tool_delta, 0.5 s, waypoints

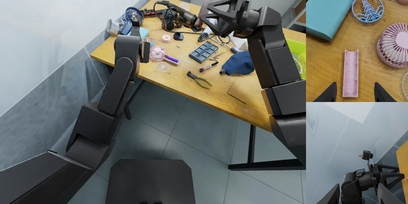R 173 184 416, -98 -9 18, 1 87 50, 42. L -45 345 419, 6 70 71, 100 0 -9, 42. Base. Camera 409, 3 87 49, 100 -4 0

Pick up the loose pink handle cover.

R499502500500500500499 L500501517499501499493 B500500500
